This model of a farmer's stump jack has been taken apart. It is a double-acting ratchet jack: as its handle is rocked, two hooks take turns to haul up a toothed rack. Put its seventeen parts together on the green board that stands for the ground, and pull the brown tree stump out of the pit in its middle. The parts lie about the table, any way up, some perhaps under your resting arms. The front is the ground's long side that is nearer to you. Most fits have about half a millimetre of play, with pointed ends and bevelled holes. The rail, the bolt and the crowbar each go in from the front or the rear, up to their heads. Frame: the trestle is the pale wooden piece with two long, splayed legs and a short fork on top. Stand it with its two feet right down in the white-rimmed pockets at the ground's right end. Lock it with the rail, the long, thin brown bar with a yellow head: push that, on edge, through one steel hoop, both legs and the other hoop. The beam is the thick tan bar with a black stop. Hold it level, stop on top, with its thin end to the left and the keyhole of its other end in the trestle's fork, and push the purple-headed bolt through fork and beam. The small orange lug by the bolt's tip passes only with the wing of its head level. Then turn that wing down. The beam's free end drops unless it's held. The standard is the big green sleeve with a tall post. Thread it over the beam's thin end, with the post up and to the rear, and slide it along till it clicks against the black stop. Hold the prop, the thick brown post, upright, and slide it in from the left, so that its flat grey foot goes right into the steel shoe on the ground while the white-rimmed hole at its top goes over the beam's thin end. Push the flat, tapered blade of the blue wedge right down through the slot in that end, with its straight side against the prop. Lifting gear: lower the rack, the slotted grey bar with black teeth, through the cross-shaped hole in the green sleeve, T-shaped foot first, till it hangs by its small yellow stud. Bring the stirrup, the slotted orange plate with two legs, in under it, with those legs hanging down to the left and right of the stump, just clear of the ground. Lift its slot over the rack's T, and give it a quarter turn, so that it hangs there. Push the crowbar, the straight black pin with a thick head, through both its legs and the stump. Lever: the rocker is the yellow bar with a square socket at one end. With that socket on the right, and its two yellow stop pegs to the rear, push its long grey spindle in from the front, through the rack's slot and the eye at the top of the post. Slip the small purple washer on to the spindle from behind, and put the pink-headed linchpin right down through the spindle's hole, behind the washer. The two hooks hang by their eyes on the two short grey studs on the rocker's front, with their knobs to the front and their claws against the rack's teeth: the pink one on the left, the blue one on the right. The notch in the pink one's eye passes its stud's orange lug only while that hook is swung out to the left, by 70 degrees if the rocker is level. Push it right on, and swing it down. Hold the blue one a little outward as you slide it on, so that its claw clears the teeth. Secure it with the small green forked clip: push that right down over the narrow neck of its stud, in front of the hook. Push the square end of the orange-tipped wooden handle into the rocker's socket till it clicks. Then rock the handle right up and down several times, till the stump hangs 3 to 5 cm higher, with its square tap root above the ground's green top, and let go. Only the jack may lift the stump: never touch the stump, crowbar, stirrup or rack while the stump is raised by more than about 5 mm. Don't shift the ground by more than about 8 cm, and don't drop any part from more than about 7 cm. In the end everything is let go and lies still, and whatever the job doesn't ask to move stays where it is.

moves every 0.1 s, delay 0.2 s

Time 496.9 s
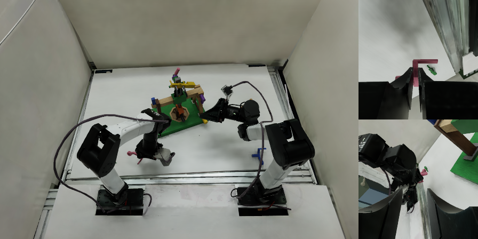C558 R516684373403491523504586551036 L452720340479594474456467417007

R471512476479485500500 L523482506510525496494
R471512480480487500500 L526480507511525495494
R469506483486489500500 L530477509512525494494
R467501485491490501500 L533475510513525494494
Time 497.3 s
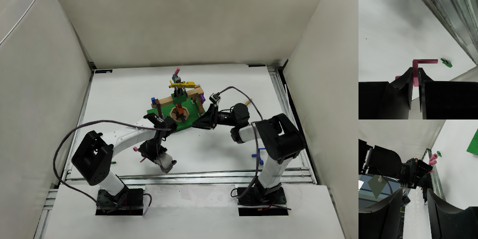C558 R507691367401496513500596529036 L458716340478597487435476428007

R475496489497492501500 L536474511513525494494
R485494496499496501500 L538473511513525494494
R493494500 L542472514513525494494
R496494501 L545470516513525493494
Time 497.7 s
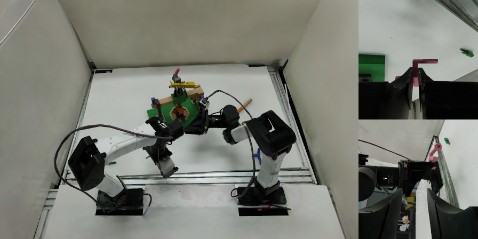C558 R500693363400497504498598521036 L468710341482598502418486444008

R496494500 L536476514511519494494
R496494500 L534479514509516495494
R496495500 L532483514508513496494
R497496499 L534483514508512496494
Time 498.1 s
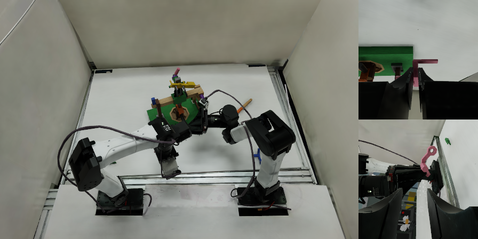C558 R499693363400497504498598521036 L477703344489598513408494461008

R498498498 L532485513507511496494
R500499498 L524490510506508497494
L521492511505505498494
L520493512504504498494
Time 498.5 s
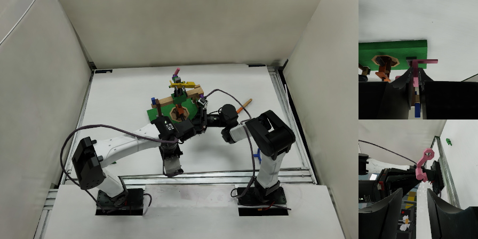C558 R499692363400496504497598521036 L483699346492598518404498470008

L520493513504503497494
L519493512504503497494
L517493512504502497494
L518493512504502497494
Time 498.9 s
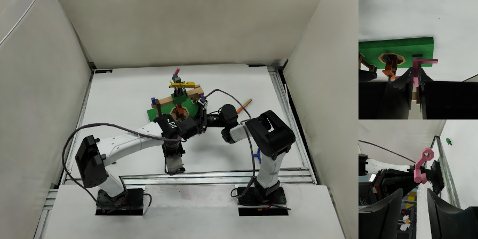C558 R499692363400497504497598521036 L486699348493598519404498473008

L518494513504501497494
L515494511504501498493
L513495510504500497493
L511495509504500497493
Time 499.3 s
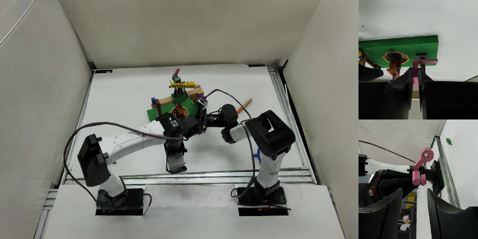C558 R499692363400497504497598521036 L489698349494598520403499475008

L510495508503500498493
L510495508503500498493
L510495508503500498493
L507497506503500498493
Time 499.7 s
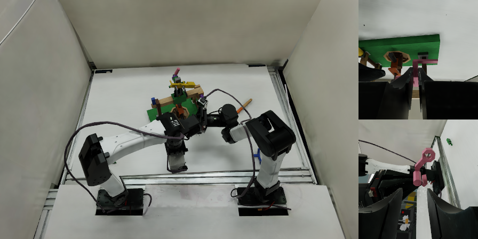C558 R499692363400496504497598522036 L489697350494598520403499475008

L504498504
L503499502
hold
hold
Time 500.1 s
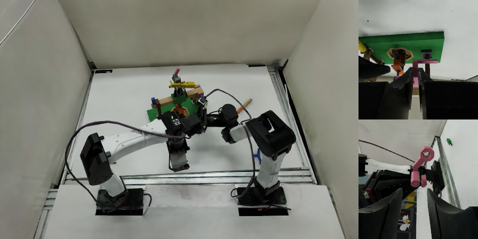C558 R499692363400496504497598522036 L491697351495597523403501475008

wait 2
R495501501
R490501503500501499500
R486500503
R482500503
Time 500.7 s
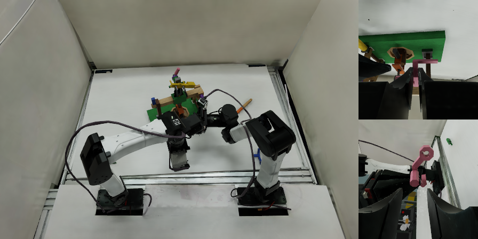C558 R498692363400496504497598521036 L491697352496597523403502475008

R485498505
R486498506
R488499507
R486500506
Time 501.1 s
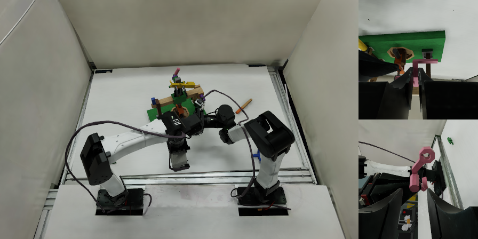C558 R495692362400497504498598520036 L491697352496597523403502475008

R488500506
R488501506
R488502505502500500500
R488503505
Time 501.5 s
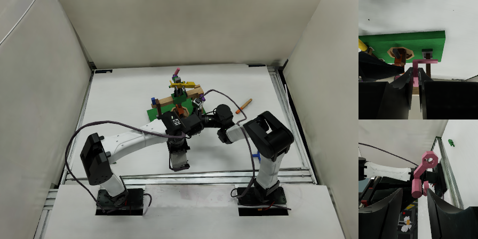C558 R493691362400497504498598520036 L491697352496597523403502475008

R489504505
R492505506
R494507507
R494507506
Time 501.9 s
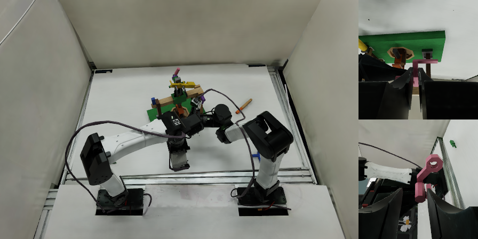C558 R491690361400496503497598521036 L491697352496597523403502475008

R494507506
R495507505
R497504503
R499501501
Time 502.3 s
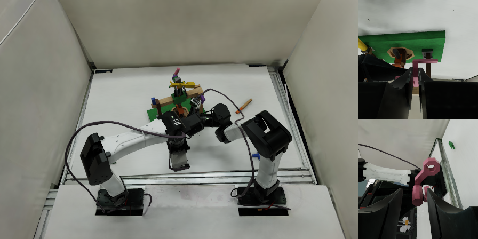C558 R490691363400497504498598522036 L491697352496597523403502475008

hold
hold
hold
R500499500500500500464
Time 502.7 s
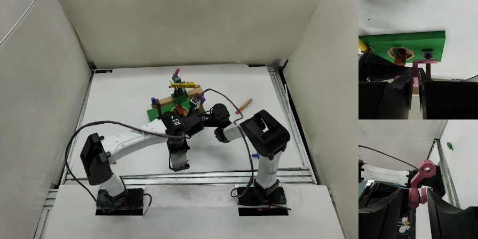C558 R490692363400497504498598522036 L491697352496597523403502475008

R500499500500500500464
R500499500500500500476
R500499500500500500488
R500499500500500500487
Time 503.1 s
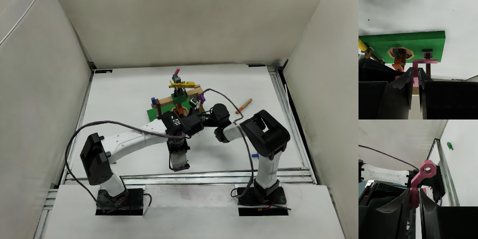C558 R490692363400497504498598522014 L491697352496597523403502475008

R500500500500500500487
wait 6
L500500500500500500523
L501500500500500500523
L498500499499499501521
L496501498
L496495493499499502500
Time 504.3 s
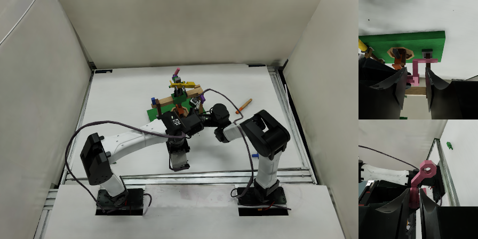C558 R490692363400498504498598521014 L491697352496597523403502475029

L498489489
L502481485499498500500
L506476484500497497500
L504478488500492493500
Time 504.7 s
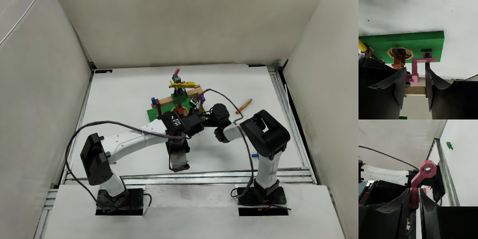C558 R490692363400498504498598521014 L492695350496597523403501475029

L499483492499487490500
L494487496499482487500
L493487497499480483500
R499499504500503500490 L492488499498478481500
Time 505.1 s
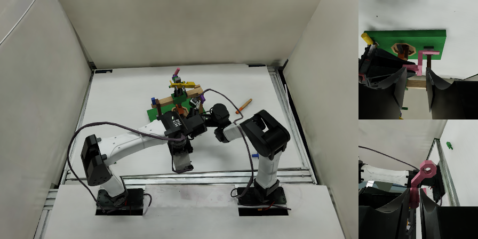C558 R490692363400498504498598521014 L493689348500597524405508469029

R499500508499505500490 L491492501498477480500
R495497514497512500490 L493496502497476480500
R492494518495517500490 L495498502497477479500
R490489521492522501490 L497497502497477478500
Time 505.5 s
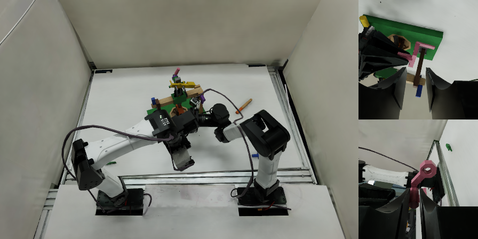C558 R489692365400497508499598521014 L490685348511596526415523452029

R491484522490525501490 L497496503497477477500
R495479522490528502490 L498495503497478476500
R500477522490530502490 L499495504497478476500
R504481521489531502490 L499495504497479476500
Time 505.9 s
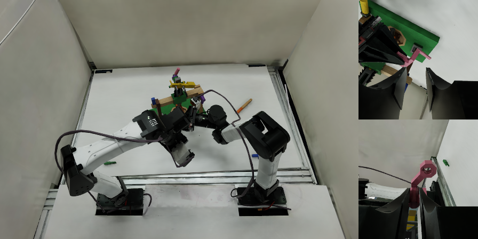C558 R485689370404497527502599517014 L486683349522593529432536436029

R508486520488531502490 L500494504497479475500
R512490520487532502490 L501494505497480475500
R515491519488532502490 L501493505497480474500
R519490517488532503490 L502492506497480474500
